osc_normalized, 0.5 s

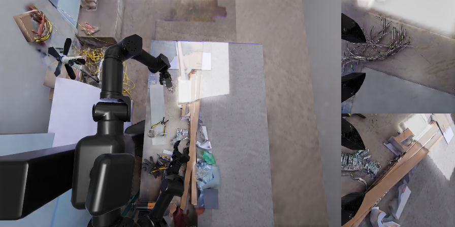R 357 10 170, 40 57 -72, 73 -68 -13, 79. L 220 588 83, 1 -1 -100, -95 -32 -1, 58. Camera 256 153 1107, 0 13 -99, 100 -3 0

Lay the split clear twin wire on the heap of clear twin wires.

[0.000, 0.000, 0.000, 0.000, 0.000, 0.000, -0.52, -0.041, 0.041, 0.176, 0.007, 0.005, -0.002, -0.72]
